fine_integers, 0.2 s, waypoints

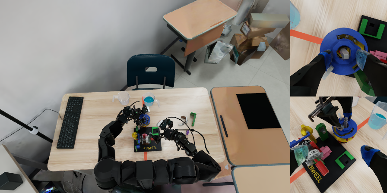R 294 -68 181, 55 65 -52, 76 -65 0, 91. L 388 2 105, 13 -48 -87, -96 -28 1, 40. Camera -87 -10 1242, 50 0 -87, -3 -100 -2
29353,-6821,18063,-22057,-10192,-12319,9064,38850,249,10514,22159,-16479,5790,3980

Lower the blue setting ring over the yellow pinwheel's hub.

29355,-6827,18051,-22062,-10186,-12315,9142,38941,227,10453,22155,-16505,5834,2622
